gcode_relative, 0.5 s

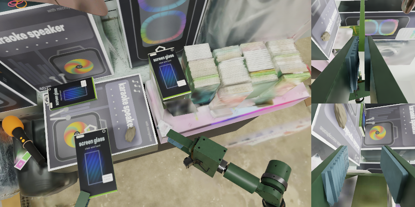R 634 -197 84, 73 65 -20, 22 6 97, 36. L 536 60 147, 85 -53 -1, 1 -1 100, 6. Base. Camera 526 -116 713, 33 -9 -94, -26 -97 0

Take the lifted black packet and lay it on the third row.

T1 G91 G1 X-94.7 Y29.5 Z30.7 A2.8 B-4.0 C24.0 S35.9
T2 G91 G1 X0.0 Y0.0 Z0.0 A0.0 B0.0 C0.0 S0.0
